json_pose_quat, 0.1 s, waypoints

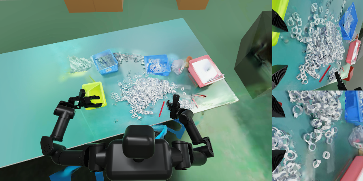R 488 -318 62, 69 -18 -70, -23 -97 2, 65. L 466 311 163, 29 -81 -50, -88 -44 19, 65. Camera -86 0 1307, 49 1 -87, -1 -100 -2
{"right": {"position": [0.488, -0.318, 0.062], "rotation": [0.055, 0.917, -0.100, 0.382], "gripper": 0.065}, "left": {"position": [0.466, 0.311, 0.163], "rotation": [0.330, 0.760, -0.416, 0.374], "gripper": 0.065}}

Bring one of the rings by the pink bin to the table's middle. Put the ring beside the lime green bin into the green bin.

{"right": {"position": [0.517, -0.359, 0.062], "rotation": [0.043, 0.936, -0.082, 0.339], "gripper": 0.066}, "left": {"position": [0.466, 0.336, 0.153], "rotation": [0.309, 0.804, -0.356, 0.363], "gripper": 0.066}}
